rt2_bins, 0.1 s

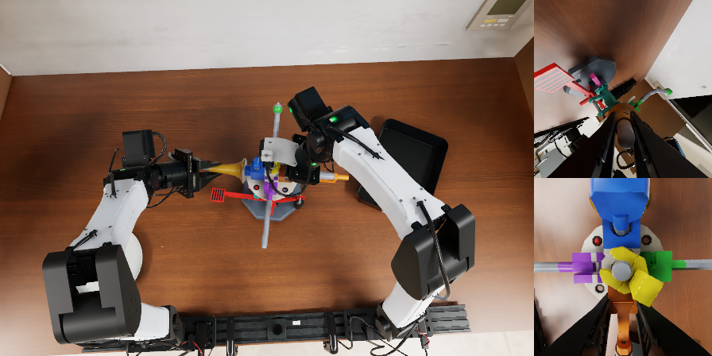R 333 -38 160, 5 33 -94, 99 -14 0, 30. L 356 134 148, 31 -80 -50, 79 -7 61, 20. Camera 30 31 903, 37 -2 -93, -5 -100 0

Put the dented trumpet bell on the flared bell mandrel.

0 128 128 128 128 128 128 255 128 128 128 128 121 128 255
